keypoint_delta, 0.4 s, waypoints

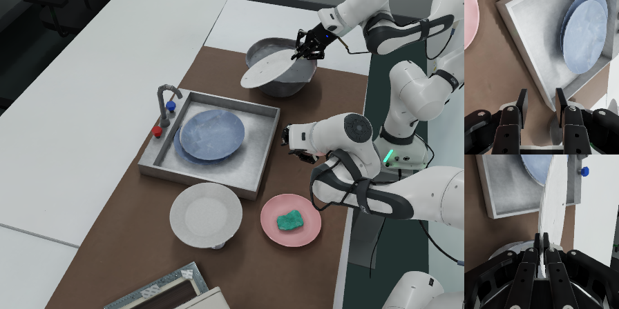R 219 874 1152, -64 76 5, -73 -63 27, 6. L 171 933 790, -32 79 52, -65 -58 49, 32. Camera 1192, 0 77 63, 100 0 0

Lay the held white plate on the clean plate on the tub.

R456521397492482426501487411 L506461509472459513468466541
